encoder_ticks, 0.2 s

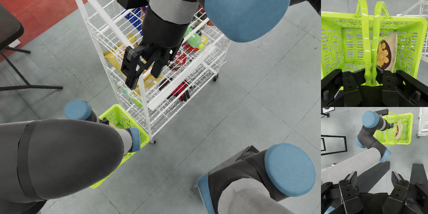R joints -203 -114 114 -80 -65 -24, 351 -143 1205, 1 45 -89, -3 -89 -45, 65. L joints -219 -34 108 -164 -90 -39, 521 5 672, 0 0 -100, 0 -100 0, 0. Camera 152 1 1652, 26 -25 -93, -70 -71 -1
-264,756,3341,1141,1305,1779,65,-442,1656,3281,185,1025,1608,0

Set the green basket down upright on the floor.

-264,756,3341,1141,1305,1779,65,-442,1822,3233,67,1025,1607,0
